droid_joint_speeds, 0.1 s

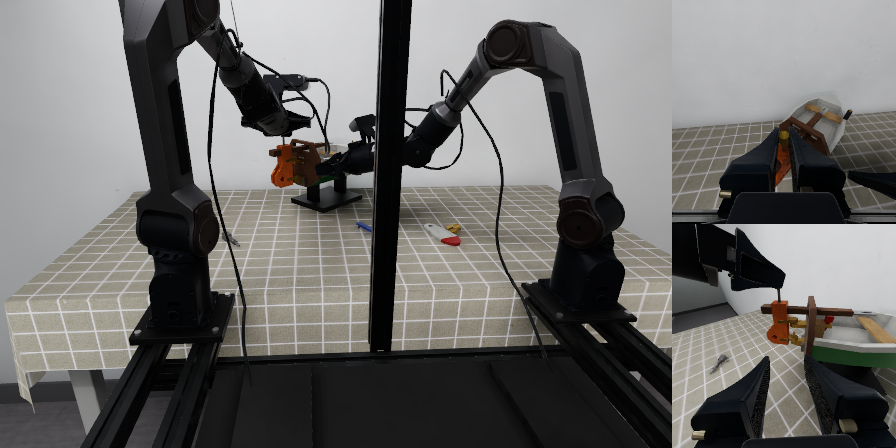R joints 36 114 -56 -27 -38 17, 376 70 136, 55 78 -29, 81 -58 -1, 40. L joints -22 88 -46 -35 -21 25, 431 167 212, 92 -14 -36, -14 -99 1, 11. Camera -560 126 375, 92 -8 -37, -8 -100 0

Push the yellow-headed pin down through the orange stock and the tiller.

[0.00, 0.00, 0.00, 0.00, 0.00, 0.00, 0.59, -0.01, 0.05, 0.03, -0.05, -0.09, 0.03, 1.00]
